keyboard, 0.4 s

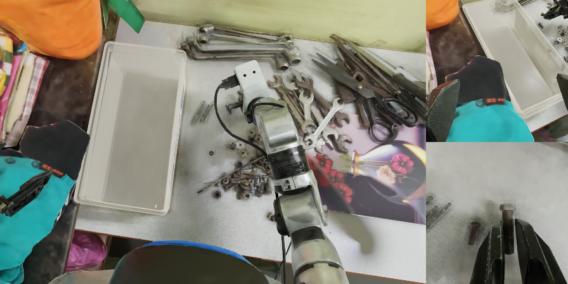R 69 693 293, -21 80 56, 93 0 36, 10. L -269 458 99, 43 59 68, 86 -5 -50, 82. Camera 722, 0 96 27, 100 0 0

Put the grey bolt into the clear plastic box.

R> w1 x10
